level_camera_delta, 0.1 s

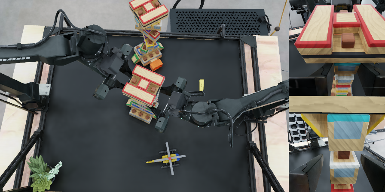R 19 720 209, -89 14 44, 44 1 90, 57. L -40 674 237, 80 45 -39, -44 -1 -90, 31. Camera 959, 0 96 28, 100 0 0

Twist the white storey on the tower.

R500500499501500500460 L500500500500500500469
